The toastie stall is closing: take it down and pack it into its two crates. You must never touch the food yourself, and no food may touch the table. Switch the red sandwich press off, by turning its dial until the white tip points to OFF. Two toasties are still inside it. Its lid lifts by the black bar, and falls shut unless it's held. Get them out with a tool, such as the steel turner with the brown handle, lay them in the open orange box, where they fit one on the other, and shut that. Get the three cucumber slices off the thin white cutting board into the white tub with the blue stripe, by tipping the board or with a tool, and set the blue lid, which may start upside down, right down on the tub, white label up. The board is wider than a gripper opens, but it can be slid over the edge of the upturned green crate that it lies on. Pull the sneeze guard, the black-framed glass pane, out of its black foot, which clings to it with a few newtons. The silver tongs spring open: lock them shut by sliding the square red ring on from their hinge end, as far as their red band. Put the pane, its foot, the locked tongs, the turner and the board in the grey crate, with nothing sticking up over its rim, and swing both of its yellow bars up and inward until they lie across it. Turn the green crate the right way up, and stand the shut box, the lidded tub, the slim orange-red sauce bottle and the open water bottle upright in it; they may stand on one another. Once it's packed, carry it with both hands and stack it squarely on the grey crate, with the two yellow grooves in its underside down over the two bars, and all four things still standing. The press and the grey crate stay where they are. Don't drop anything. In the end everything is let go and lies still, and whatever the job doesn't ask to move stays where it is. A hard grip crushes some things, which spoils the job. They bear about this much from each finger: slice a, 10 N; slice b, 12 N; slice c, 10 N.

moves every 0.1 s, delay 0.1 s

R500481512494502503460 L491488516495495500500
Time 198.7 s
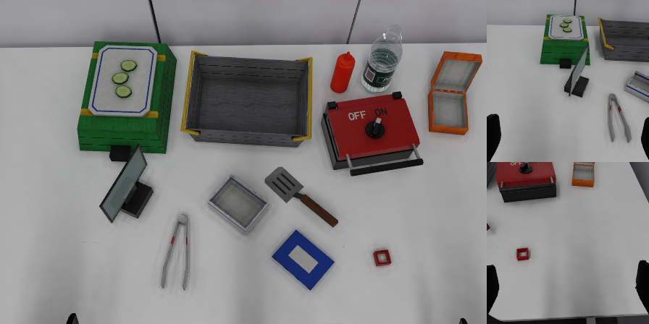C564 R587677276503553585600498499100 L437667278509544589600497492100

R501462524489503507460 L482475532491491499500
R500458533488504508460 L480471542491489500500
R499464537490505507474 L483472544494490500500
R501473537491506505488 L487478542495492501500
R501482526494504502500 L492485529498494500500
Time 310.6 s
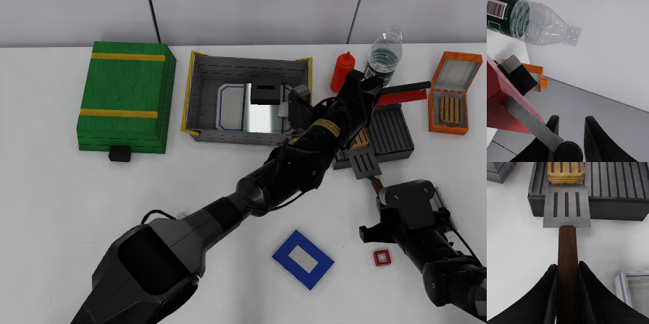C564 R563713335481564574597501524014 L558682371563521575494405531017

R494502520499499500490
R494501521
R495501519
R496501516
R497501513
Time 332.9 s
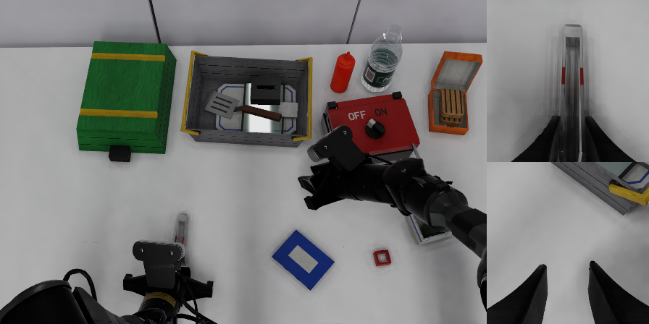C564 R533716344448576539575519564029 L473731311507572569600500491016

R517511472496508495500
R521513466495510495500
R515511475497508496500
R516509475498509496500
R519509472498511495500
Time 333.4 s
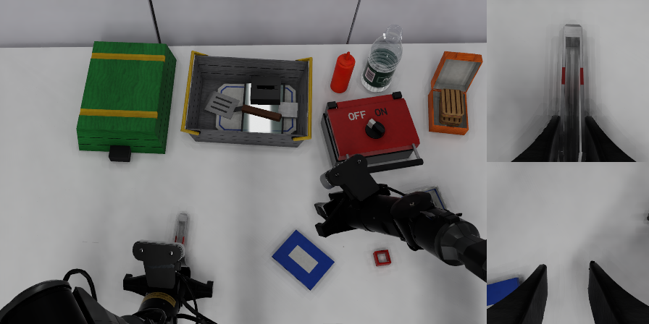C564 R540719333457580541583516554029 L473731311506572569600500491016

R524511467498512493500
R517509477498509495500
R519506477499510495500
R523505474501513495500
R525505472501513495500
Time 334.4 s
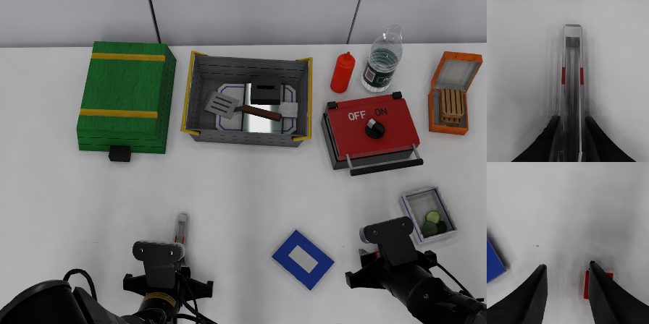C564 R559721312484581557597503523029 L473731311506572569600500491016

R512497491506504500500
R511497492506504500500
R509498493505503500500
R507498494504502500500
R506498495504502500500
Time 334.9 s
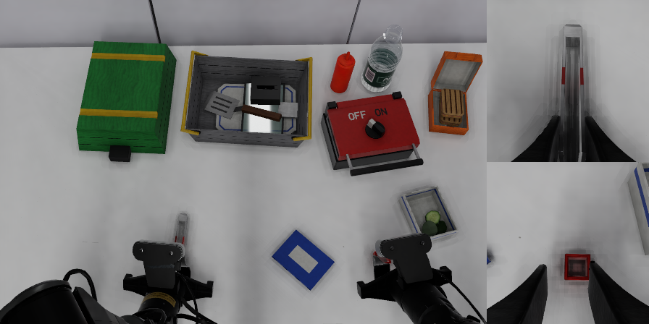C564 R564719309488576564599502517029 L473731311506572569600500491016

R506498495504502500500
R506498495504502500500
R505499496503501500500
R502500497
hold
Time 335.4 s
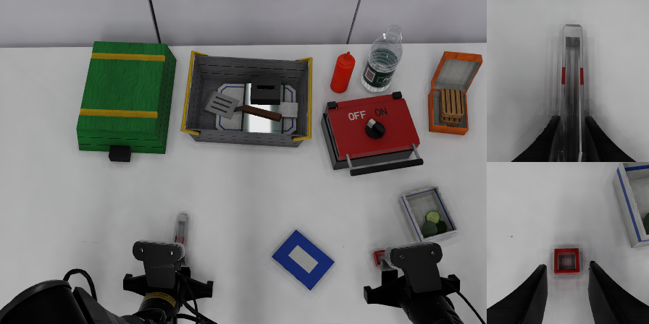C564 R566718307490573567599502513029 L473731311506572569600500491016

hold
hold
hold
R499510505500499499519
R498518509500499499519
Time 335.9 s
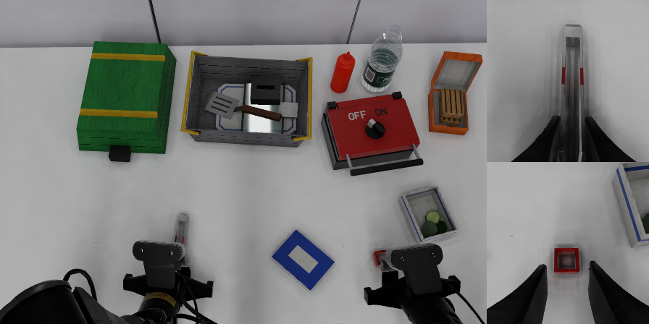C564 R565718308489573568599501514039 L473731311506572569600500491016

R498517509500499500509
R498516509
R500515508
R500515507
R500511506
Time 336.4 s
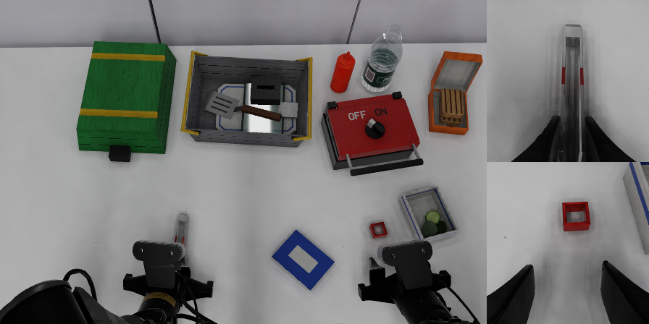C564 R565725311489573568599501516048 L473731311506572569600500491016

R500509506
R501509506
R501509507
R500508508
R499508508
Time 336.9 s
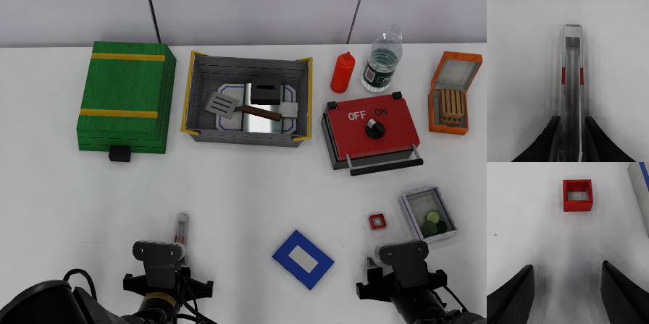C564 R565729312489573567599500516048 L473731311507572569600500491016

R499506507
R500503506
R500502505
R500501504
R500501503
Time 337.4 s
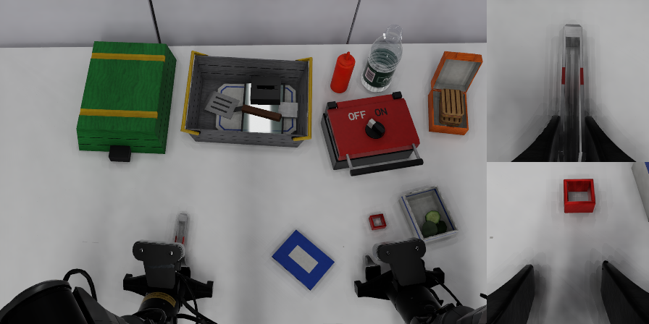C564 R565730313489573567599501516048 L473731311507572569600500491016

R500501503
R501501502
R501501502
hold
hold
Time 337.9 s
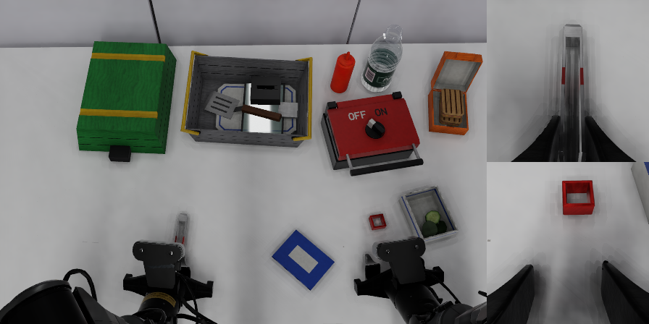C564 R565731314489573567599501515048 L473731311507572569600500491016

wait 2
R501490495
R502481490
R502475500
R504476509498498499500
R502483515497497499500
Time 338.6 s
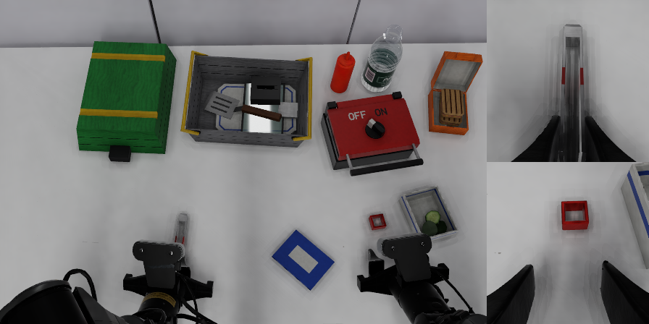C564 R565723315489572569599501514048 L473731311507572569600500491016

R500488516498497499500
R498494512498497499500
R498495509499497499500
R498496507499497500500
R498497506499497499500
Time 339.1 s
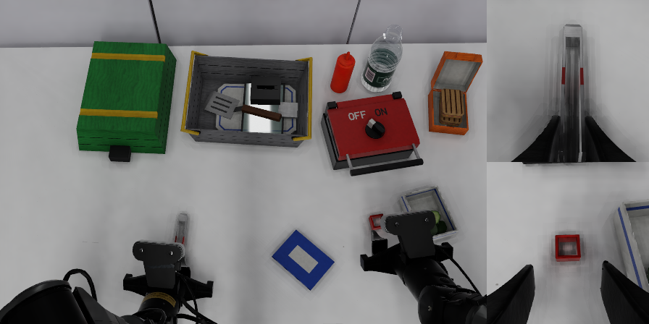C564 R566719322488572568599501516048 L473731311507572569600500491016

R498498506
R499498506
R499499505
R499501502498498499500
R498502499498497499500
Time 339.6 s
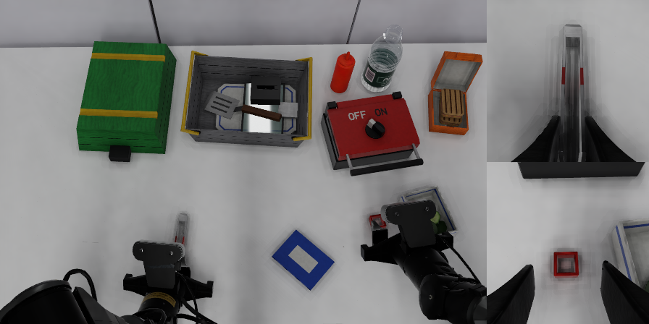C564 R566718325488571569599501516048 L473731311507572569600500491016

R499503497498498499500
R498503497
R499503497
R499503497
R499502498
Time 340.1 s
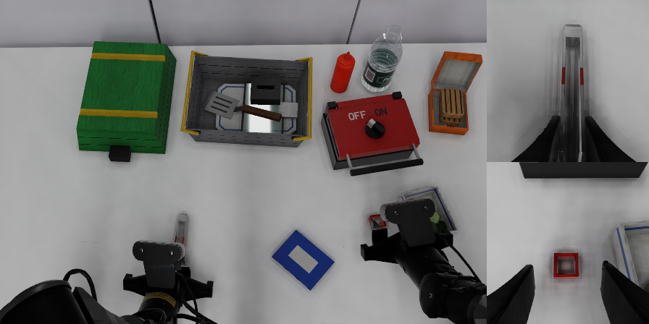C564 R565718325487572568598501517048 L473731311507572569600500491016

R499501498
hold
hold
hold
hold
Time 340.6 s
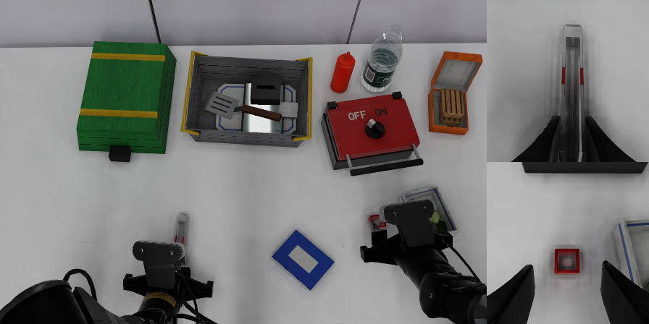C564 R565718324487573567598501518048 L473731311507572569600500491016

R499510505
R499517508
R498517510
R498513512503501501500
R499510512503501502500
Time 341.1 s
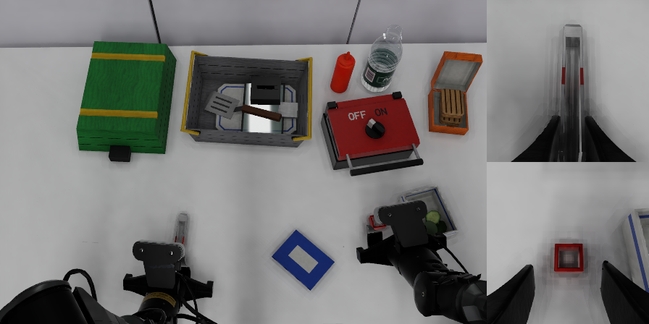C564 R565725326487575566598500518048 L473731311507572569600500491016

R500508511503501502500
R500505509503501501500
R500504508
R500504508
R499504508
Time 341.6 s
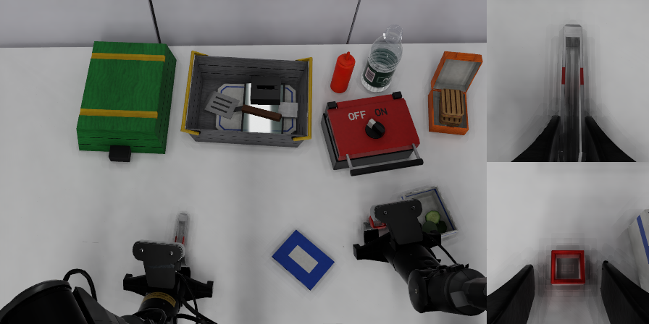C564 R565729328488574566598500518048 L473731311507572569600500491016

R499504508
R499504507
R499502505
R500499504
R500498503
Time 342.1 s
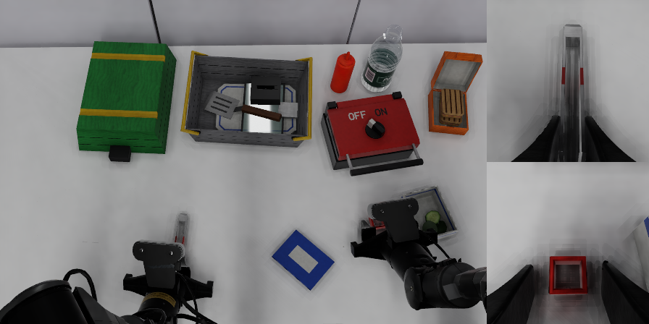C564 R564731330488573567598500517048 L473731311507572569600500491016

R500498503
R500498503
R500498502
R500499502
hold
hold
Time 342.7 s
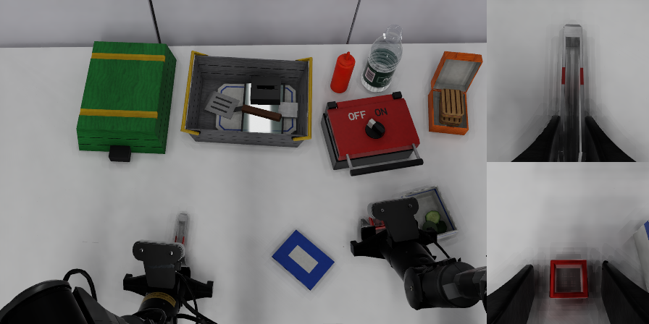C564 R564731330488573568598501517048 L473731311507572569600500491016

hold
hold
hold
R501500500500500500491
R500500500500500500491
R500500500500500500482
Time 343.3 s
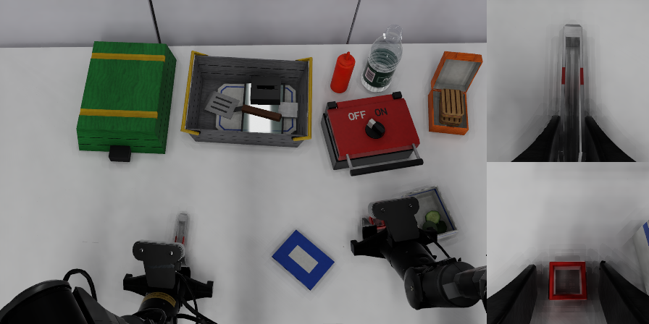C564 R564731330488572568598501517040 L473731311507572569600500491016

R500500499500500500482
R500500500500500500482
R500500499500500500484
R500500499500500500491
R500500499500500500491
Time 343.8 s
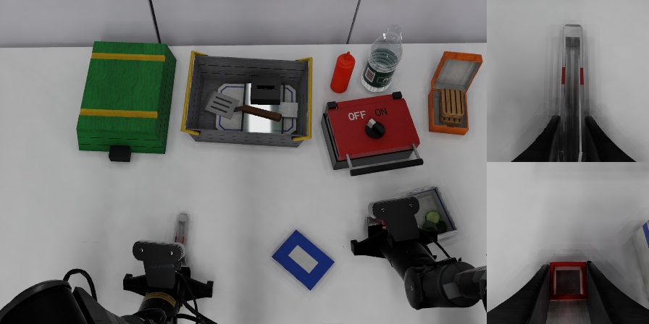C564 R564730331488572568598501517025 L473731311507572569600500491016

R500500499500500500491
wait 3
R501486500497502502490 L503482501502503501490
R502471500495505504490 L506465502504506503490
R502476500491509507490 L512464504508511506490
R502487502488512510490 L517474505510515508490
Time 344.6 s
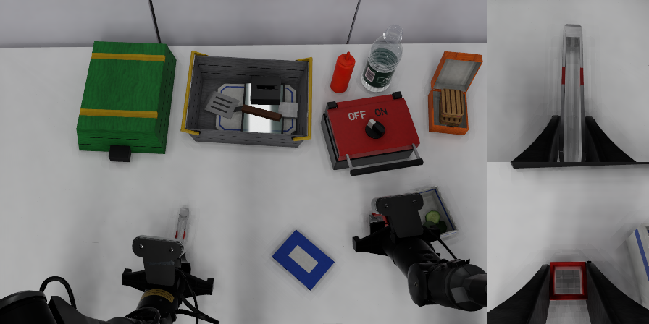C564 R565724330488574566599505513025 L474723313508568573599503486016

R500498501486514512490 L521482505512517509490
R498500501486514514490 L522483508514519509490
R494499501487514515490 L524484508515520509490
R492498501487514516490 L524485508515520509490
R489496501487513517490 L525486507514520509490
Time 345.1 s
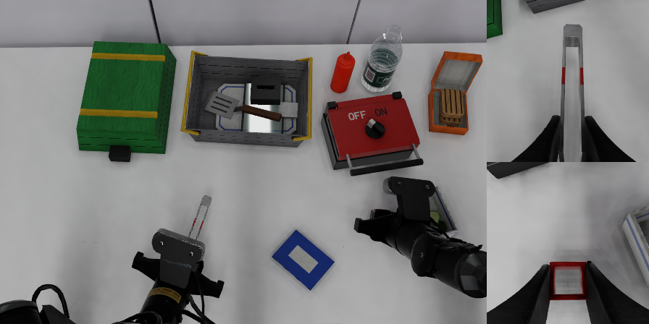C564 R564725331486583554597522491025 L481717316519557580592519465016

R488495501487513518490 L525486507514520510490
R485493500487511518490 L524486507515520510490
R482491501487510519490 L523486508515520510490
R479489501487509519490 L523485509515519509490
R478487501487509520490 L523485509515519509490
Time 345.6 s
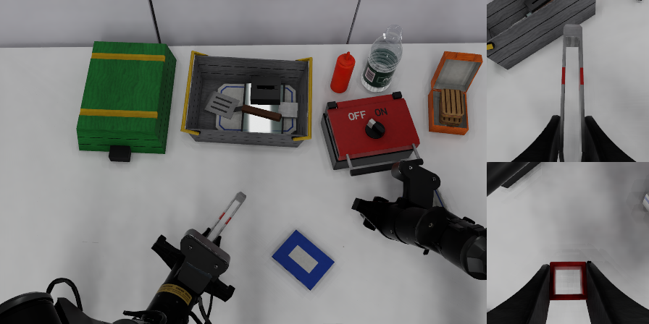C564 R559722331474586543586541470025 L490713318535546582575539446016

R476484502487509521490 L523485509515519509490
R475481502488508521490 L523485508515519509490
R474478503488507522490 L523485508515519509490
R474475503489506523490 L523485507515519509490
R473471503489505523490 L523485507515519509490
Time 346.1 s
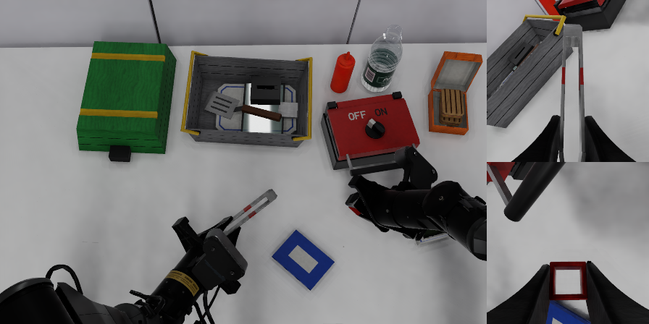C564 R550716333456583535567556452025 L499708322552536578553557438015

R472467504490503524490 L523486507515519509490
R472463504490502524490 L516490505511513506490
R474463504491501523490 L509493502506507503490
R480471502494501517490 L503496501503503501490
R480477499495500514490 L501497501
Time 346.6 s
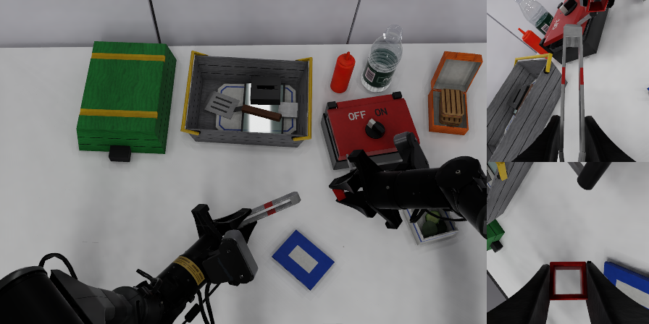C564 R541704335436571529547566442025 L505705324562532572538568438016

R479481498496499512490 L501497501
R478482498497499511490 L501497501
R481485498498499509490 L501497501
R483489496499498506490 L501497501
R484492495499498505490 L501498501
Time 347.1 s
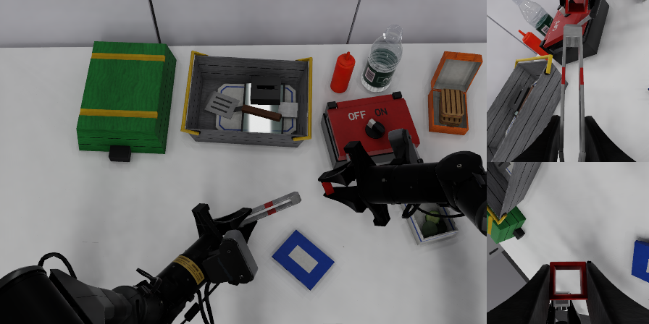C564 R536700335430566528539568438025 L505705324562531572538569438016

R484494495499498504490
R485495495500498503490
R487497496500498503490
R488498496
R490498496
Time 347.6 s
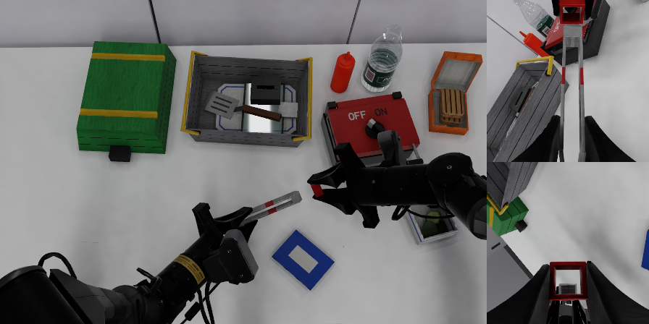C564 R531700333428564527539569439025 L505705324562531572538569438016

R493499497
R495498498
R496498498
R496498498
R496498498
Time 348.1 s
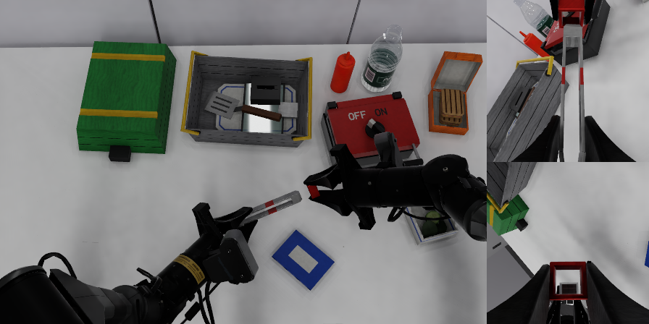C564 R530700333428564527538569438025 L505705324562531572538569438016

R497498498
R498498498
R498499498
R498499498
R499499499
hold
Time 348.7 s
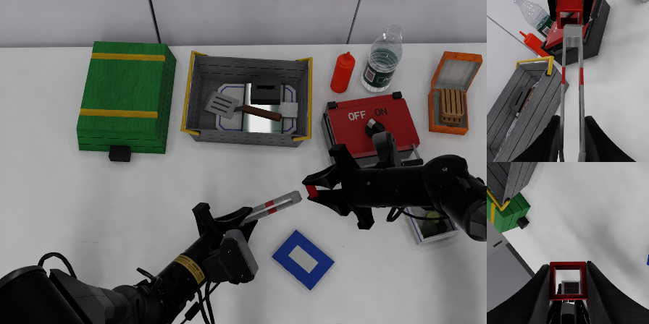C564 R529699333427563527538570439025 L505705324562531572538569438016

hold
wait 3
R498501499500501499490
R495502497501502499490
R495503496501503498490
R498502498501504498490
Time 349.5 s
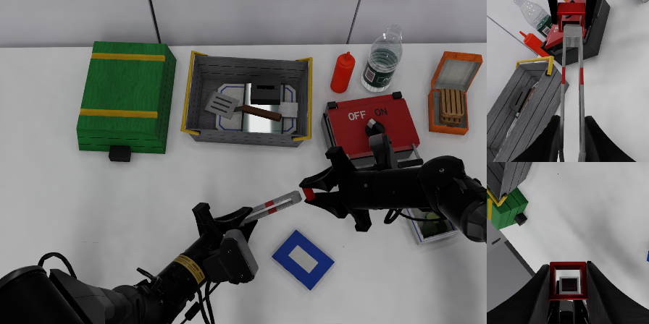C564 R528701331427564525539569439025 L505705324562531572538569438016

R501499501502503499490
R502497503502503499490
R502497503501503499490
R502497502
R503497502
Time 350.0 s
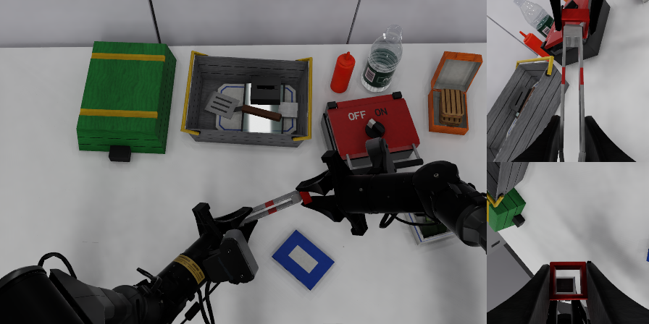C564 R527701331428564527538569438025 L505705324562531572538569438016

R502498501
R502500501
hold
hold
hold
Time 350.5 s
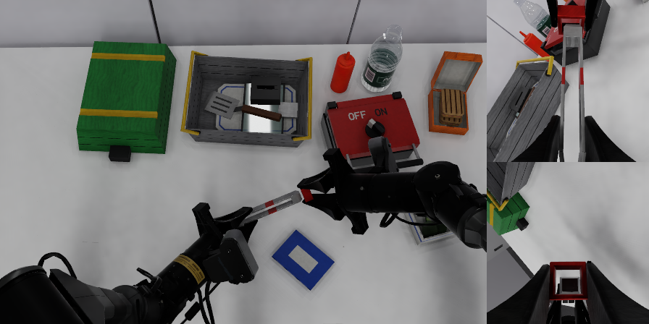C564 R528700332429564529537569438025 L505705324562531572538569438016

R501500499
R501500498500499500490
R499500498
R496500497
R494501497
R493501497
R492501498
R491501498
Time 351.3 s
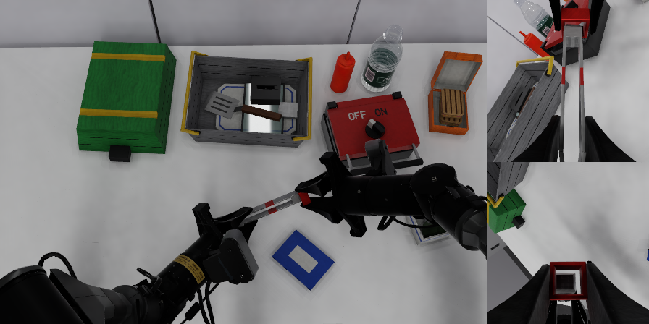C564 R526701330429565528539569439025 L505705324562531572538569438016

R487502496
R484504495
R482505495
R482505495
R482506495
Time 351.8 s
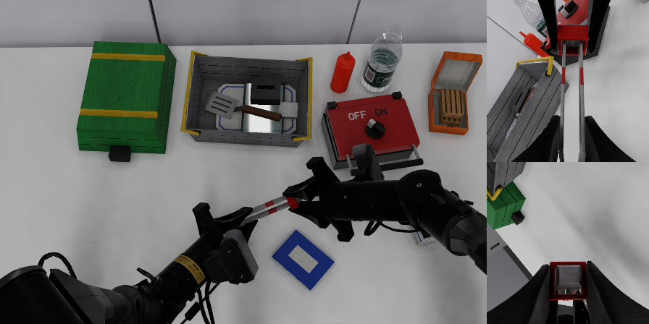C564 R520701328429565529539569439025 L505704324562530572538569438016

R484506495
R486506496
R491505498
R492505498
R491505498
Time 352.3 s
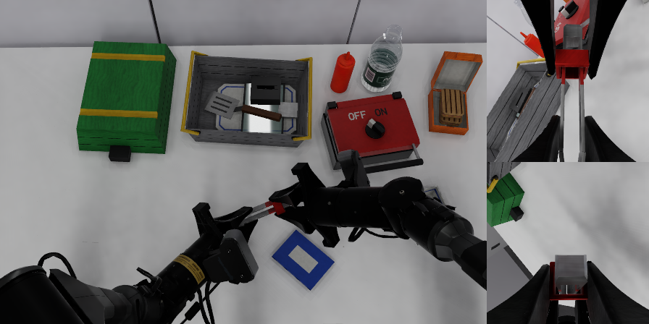C564 R516702327429565529538569439025 L505704324562530572538569438016

R490505498
R490505498
R492505498
R495504499
R497503500
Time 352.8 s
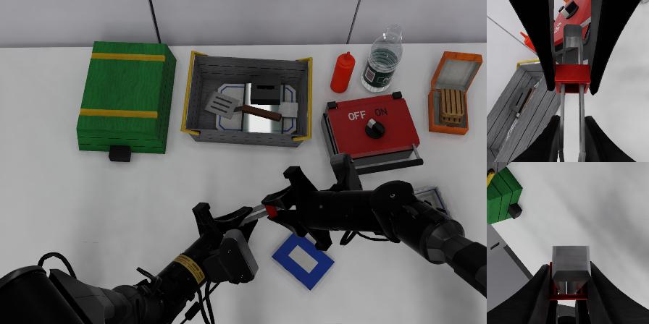C564 R513703326429565529538569439025 L505704324562530572538569438016

R498503500
R498504500
R498503500
R498503500
R499502501
